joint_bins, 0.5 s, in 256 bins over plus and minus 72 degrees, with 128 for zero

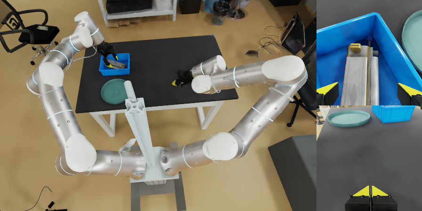R joints 7 -29 -2 132 -11 82 -62, 543 -197 48, 19 68 -71, 96 -26 1, 0. L joints 0 -59 11 49 18 9 114, 776 253 79, -18 -31 -93, -89 45 2, 80. Camera -173 -29 1036, 48 -3 -88, -9 -100 -2

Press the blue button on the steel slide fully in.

128 128 128 128 128 128 128 0 123 130 128 121 127 117 127 242
